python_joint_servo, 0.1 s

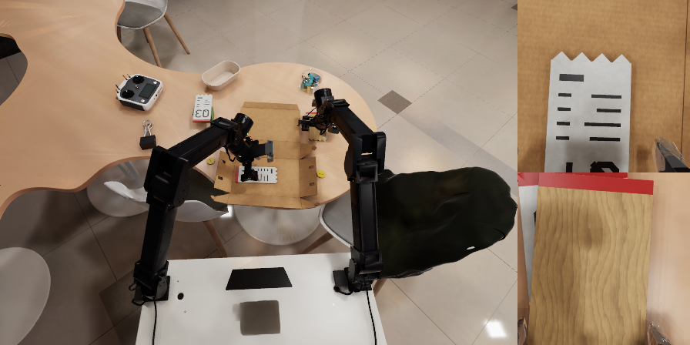R joints 5 141 121 -42 7 13, 585 -273 19, 42 -8 -90, -16 -99 1, 76. L joints -33 126 104 -51 24 59, 383 -12 51, -4 -46 -89, -100 7 1, 87. Camera -145 12 875, 53 -3 -85, -5 -100 1
right.servo_j([0.082, 2.466, 2.106, -0.739, 0.129, 0.228])
right.gripper.move(0.076)
left.servo_j([-0.580, 2.205, 1.808, -0.891, 0.411, 1.036])
left.gripper.move(0.087)

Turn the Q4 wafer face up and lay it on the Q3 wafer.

right.servo_j([0.082, 2.467, 2.103, -0.736, 0.129, 0.228])
right.gripper.move(0.088)
left.gripper.move(0.088)
